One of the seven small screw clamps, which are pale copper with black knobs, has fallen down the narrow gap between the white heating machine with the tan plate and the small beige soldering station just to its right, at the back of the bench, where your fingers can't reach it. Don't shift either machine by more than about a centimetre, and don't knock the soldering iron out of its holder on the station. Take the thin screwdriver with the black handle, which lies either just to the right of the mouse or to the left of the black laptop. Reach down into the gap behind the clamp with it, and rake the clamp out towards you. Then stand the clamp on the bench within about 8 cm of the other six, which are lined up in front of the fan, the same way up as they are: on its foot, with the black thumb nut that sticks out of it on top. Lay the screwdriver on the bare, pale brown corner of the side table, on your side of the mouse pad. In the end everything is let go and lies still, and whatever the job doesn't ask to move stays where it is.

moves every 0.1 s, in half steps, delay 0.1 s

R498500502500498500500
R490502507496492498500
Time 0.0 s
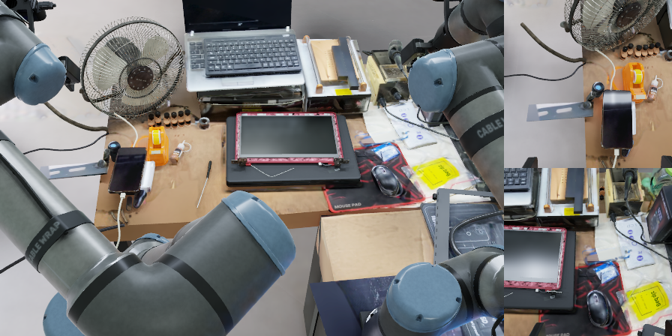C549 R589653447498586550600499506087 L404657437499588547600499506088

R479502515494484494500
R465504526489472489500
R450506535485460485500
R434510547481448481500
R419516556477436479500
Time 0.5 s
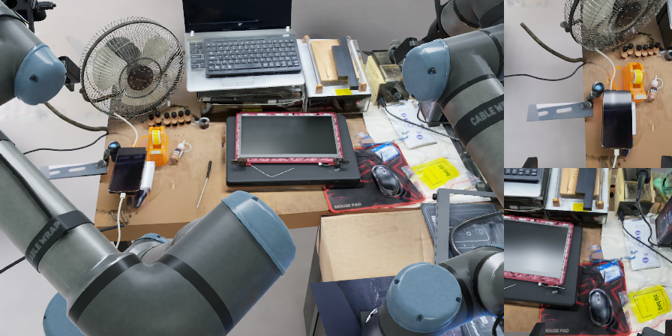C549 R584654450496589546598495519087 L404657437499588547600499506088

R405522563475426477500
R392528571473418477500
R382534574471410478500
R372542578469404480500
R364550579467398482500
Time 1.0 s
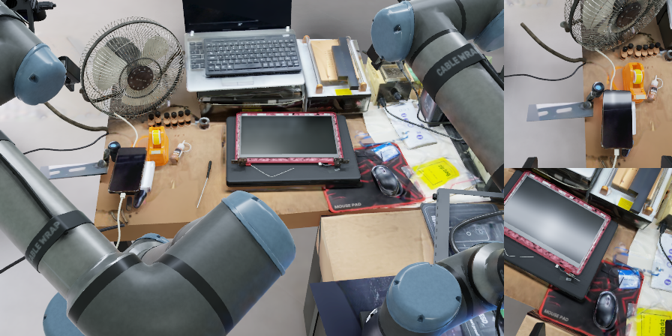C549 R569657460491595530581490558087 L404657437499588547600499506088

R358558579467396486500
R356566577467394488500
R354572575468394492500
R354578571468394496500
R356584565470398500500
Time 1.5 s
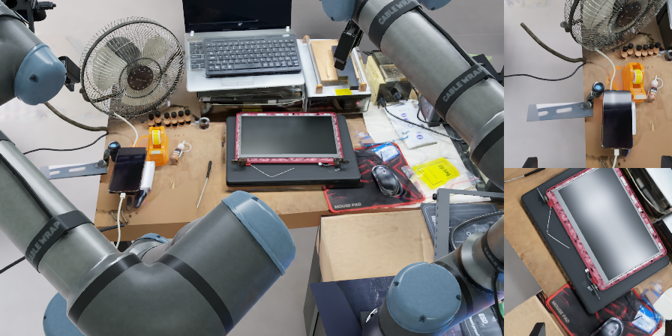C549 R548667472488599507538498592087 L404657437499588547600499506088

R361586559470402504500
R367588551472408509500
R376586544473416511500
R388582536475424511500
R400576531479434511500
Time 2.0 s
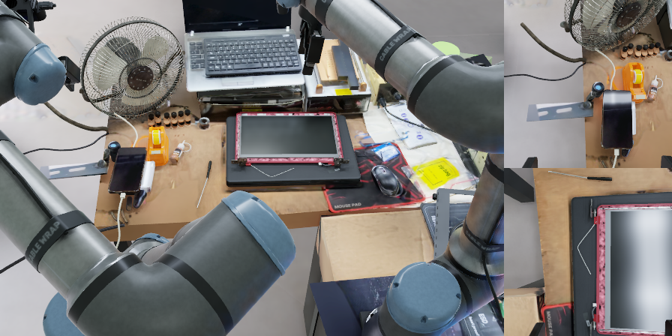C549 R529678479487598487494512599087 L404657437499588547600499506088

R417566524481444511500
R433556519486456509500
R451540514490468507500
R468526508494480506500
R482516505496488504500
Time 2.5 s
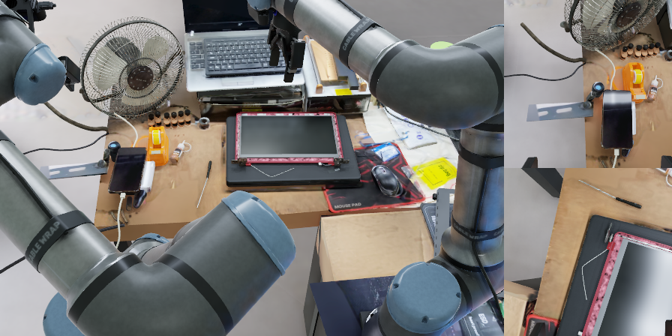C549 R518688483487596475467520592087 L404657437499588547600499506088

R490508501498494502500
R494504502
R496502500
hold
hold
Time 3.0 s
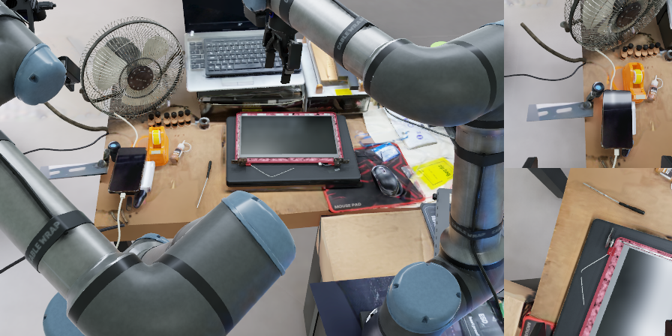C549 R516689483487595473463521591087 L404657437499588547600499506088

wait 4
R498504502500498500500
R488512505498490502500
R472526509494480506500
R453544512491468510500
R435564515487456513500
R419582518483446517500
R405600517481436521500
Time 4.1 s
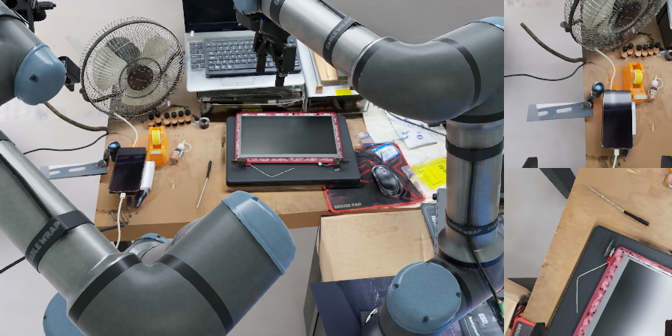C549 R511694484487594468452522585087 L404657437499588547600499506088

R393616515477428525500
R387630512476424531500
R384642506474422533500
R384650502474422537500
R386652496472426539500
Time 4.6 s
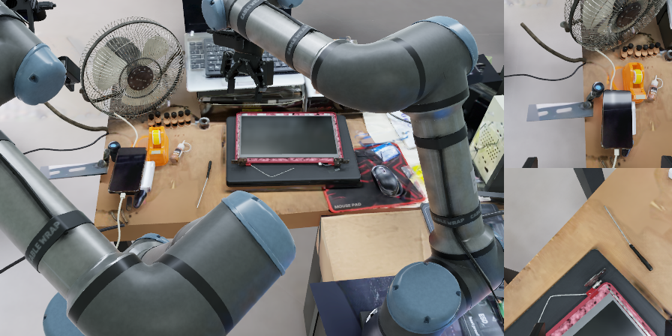C549 R495711487490588453422522558087 L404657437499588547600499506088

R392652490474430539500
R403646485474436539500
R415636484476442537500
R427620482478450533500
R443600483483460527500
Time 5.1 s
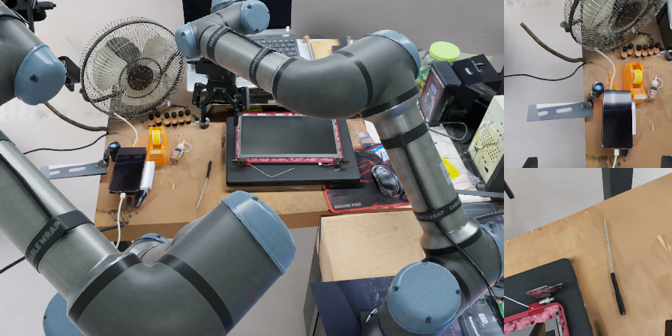C549 R479733485493579439403510524087 L404657437499588547600499506088

R459574486487472521500
R474548491491482514500
R484528493496490508500
R492514498498496504500
R496506498
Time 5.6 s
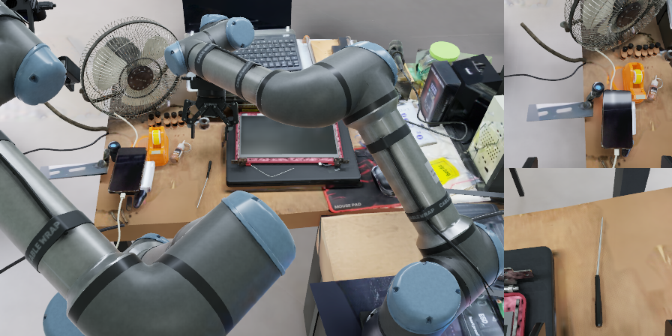C549 R473744483494574433400501509087 L404657437499588547600499506088

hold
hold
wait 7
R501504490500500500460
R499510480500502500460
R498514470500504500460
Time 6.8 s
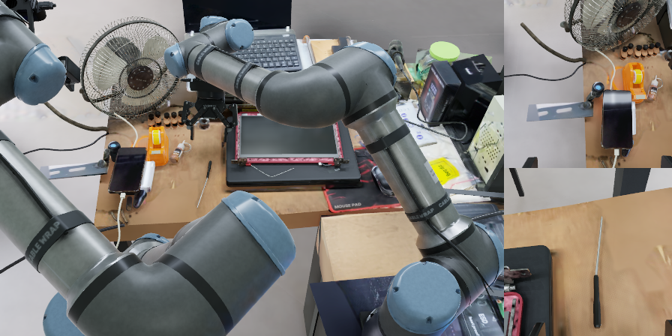C549 R473745483494573432400500509087 L404657437499588547600499506088

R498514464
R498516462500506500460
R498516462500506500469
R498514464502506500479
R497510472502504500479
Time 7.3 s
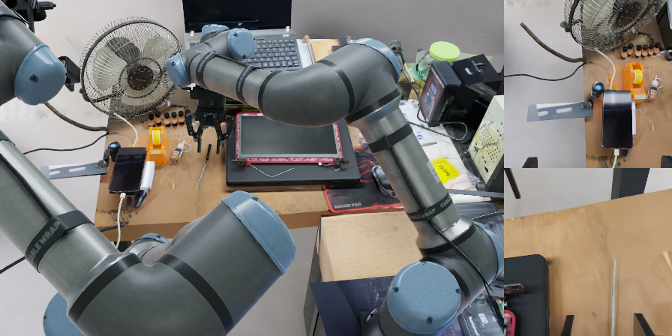C549 R473748478493573432401501511041 L404657437499588547600499506088

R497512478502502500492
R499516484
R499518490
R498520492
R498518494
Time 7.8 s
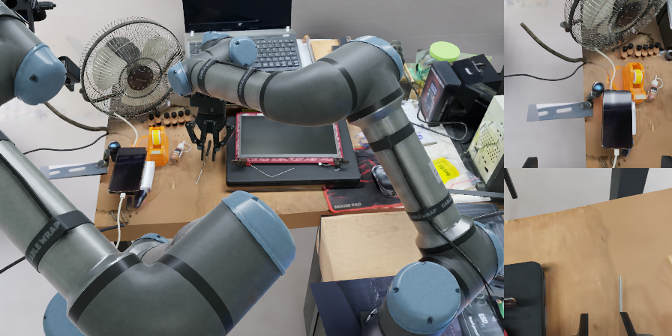C549 R472750474492574433401501513026 L404657437499588547600499506088

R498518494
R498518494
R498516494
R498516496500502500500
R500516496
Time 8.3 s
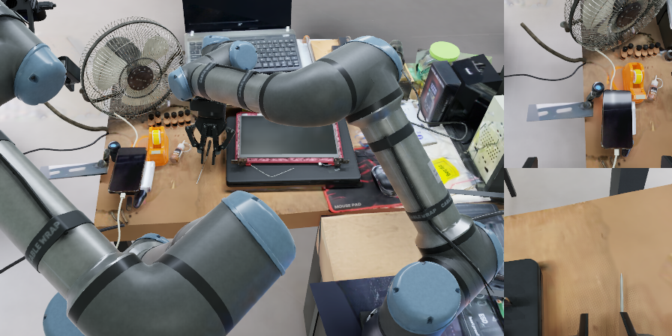C549 R472753473492574433401500513026 L404657437499588547600499506088

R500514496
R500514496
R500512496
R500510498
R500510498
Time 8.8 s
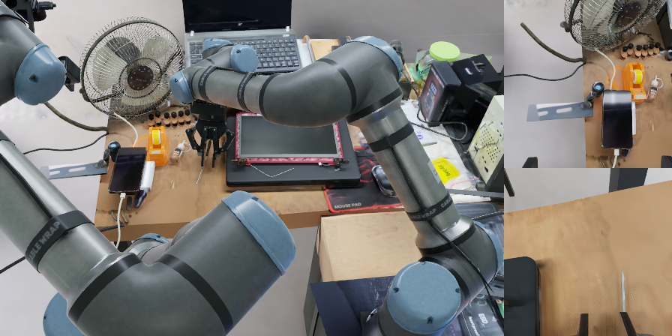C549 R472755473491574433401500513026 L404657437499588547600499506088

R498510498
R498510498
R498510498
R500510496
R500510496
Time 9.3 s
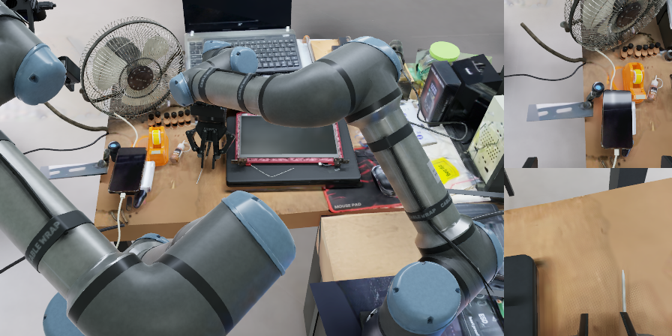C549 R472756473491574433401500513026 L404657437499588547600499506088

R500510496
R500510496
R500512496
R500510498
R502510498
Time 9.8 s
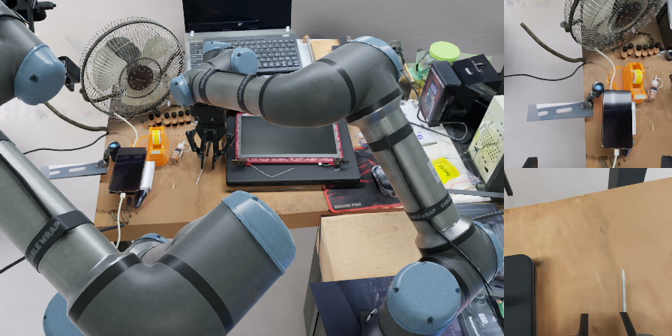C549 R472756472491574433401500514026 L404657437499588547600499506088

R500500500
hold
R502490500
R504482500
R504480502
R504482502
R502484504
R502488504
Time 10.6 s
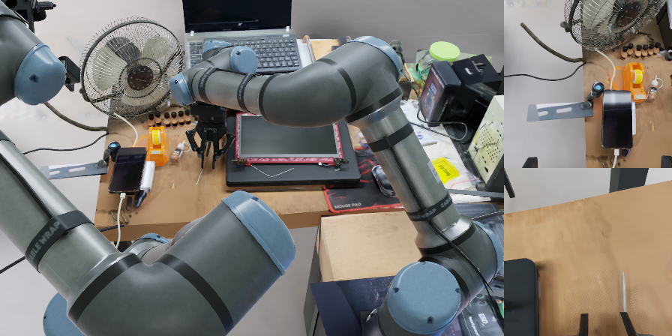C549 R472755472491574433401501513026 L404657437499588547600499506088

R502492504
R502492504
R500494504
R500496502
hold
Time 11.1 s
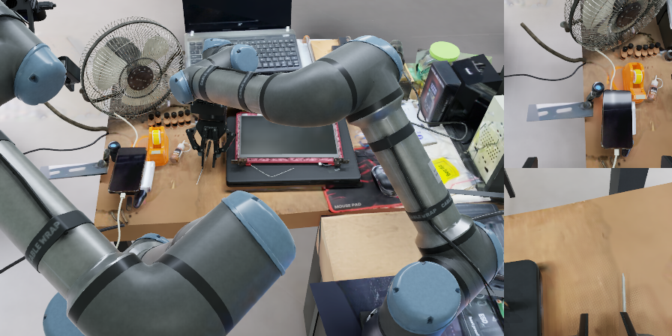C549 R473754473491574433401501513026 L404657437499588547600499506088

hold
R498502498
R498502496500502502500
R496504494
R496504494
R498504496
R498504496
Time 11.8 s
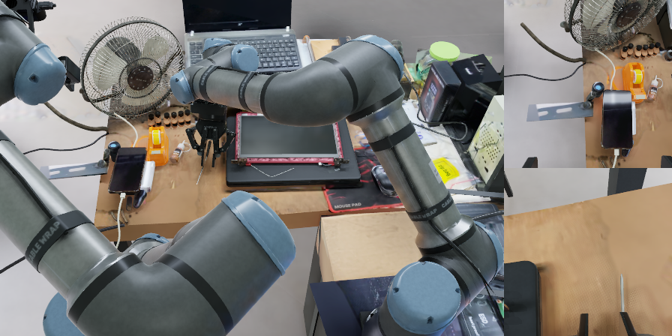C549 R472754472490574433401500514026 L404657437499588547600499506088

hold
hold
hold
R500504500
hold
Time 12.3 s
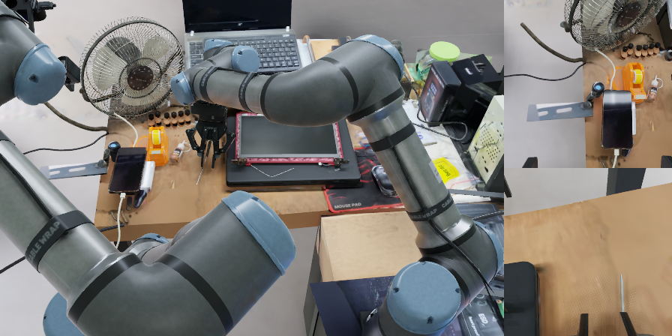C549 R472754472490574433401500514026 L404657437499588547600499506088

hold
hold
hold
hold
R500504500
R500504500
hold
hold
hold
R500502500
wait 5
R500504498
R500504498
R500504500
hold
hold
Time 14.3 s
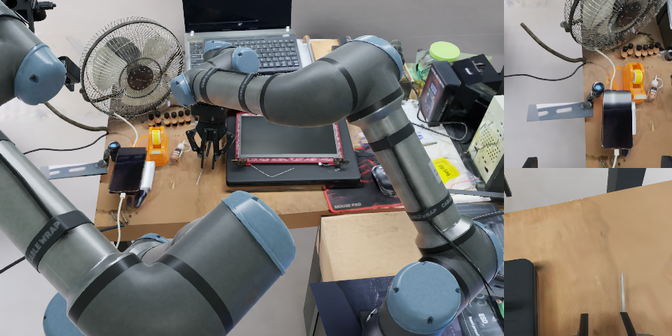C549 R472755472490574433401500514026 L404657437499588547600499506088

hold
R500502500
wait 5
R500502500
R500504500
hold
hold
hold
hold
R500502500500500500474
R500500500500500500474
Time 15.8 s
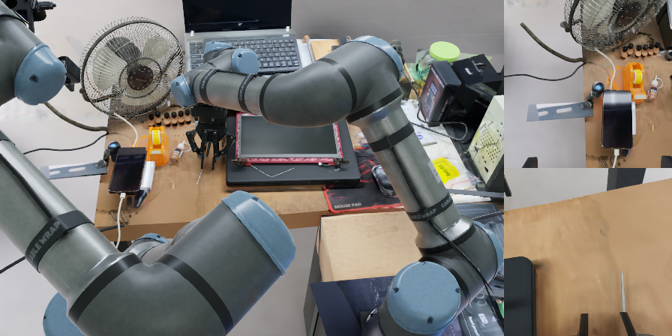C549 R472756472490574433401500514026 L404657437499588547600499506088

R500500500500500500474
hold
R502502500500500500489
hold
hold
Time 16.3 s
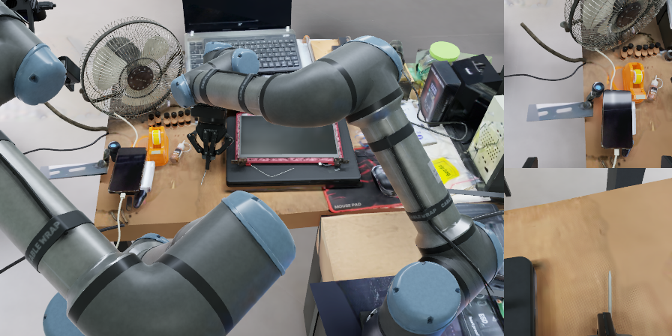C549 R472756472490574433401499514000 L404657437499588547600499506088

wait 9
R502492500
R502484500
R500482500
R498482500
R494482502500502500500
R492484504
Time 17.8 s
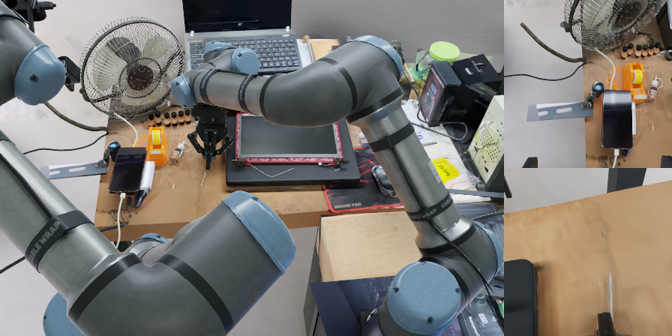C549 R472756472490573433401500514000 L404657437499588547600499506088

R490486501
R490488501500502498500
R490488501
R490488501500502498500
R492492502
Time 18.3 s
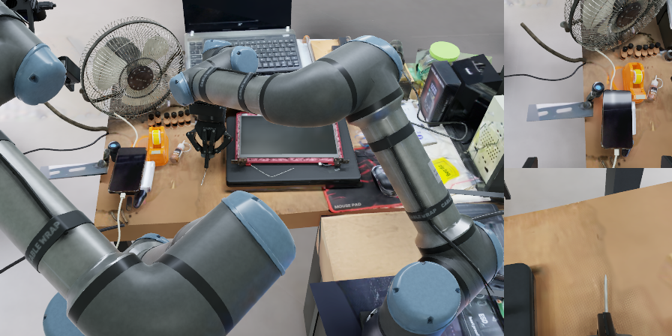C549 R471754472490573433401500515000 L404657437499588547600499506088

R494494500
R494496500
R496496500
R496496500
hold
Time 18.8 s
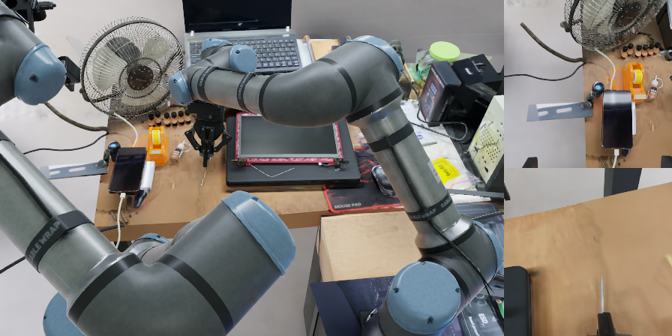C549 R470754472490574433401501516000 L404657437499588547600499506088

hold
hold
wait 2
R502502500500502500520
R502506500500502500520
R502508500500502500520
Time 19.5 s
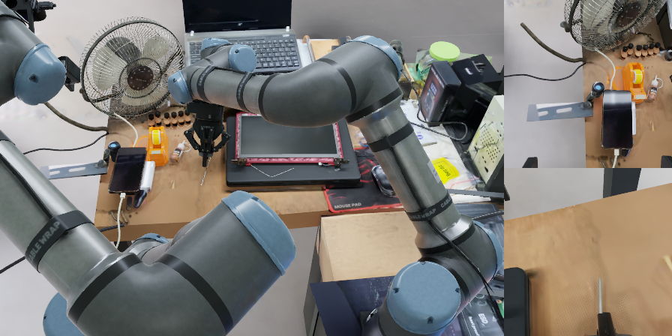C549 R470753472490573433401501516001 L404657437499588547600499506088

R502508500500500500520
R502508500500500500505
R502508502
R502510500
R502512500
